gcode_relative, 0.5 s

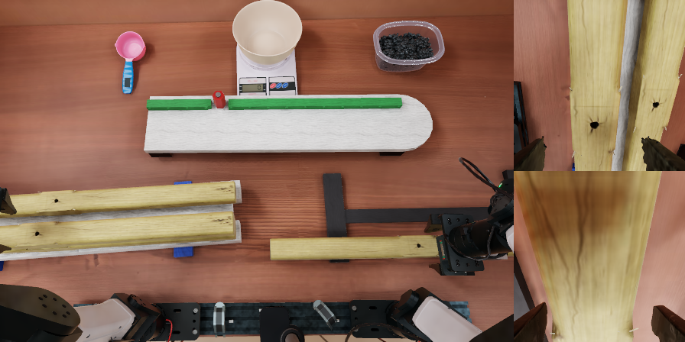R 135 -326 50, -2 19 -98, -100 0 2, 68. L 162 460 197, -1 -1 -100, 100 5 -1, 61. Camera 62 22 783, 32 1 -95, -1 -100 -2

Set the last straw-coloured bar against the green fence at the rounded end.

T1 G91 G1 X2.4 Y-1.0 Z-0.5 A-0.3 B-0.6 C0.3 S25.3
T2 G91 G1 X43.9 Y-48.3 Z-5.7 A-0.4 B-0.1 C-0.6 S68.5
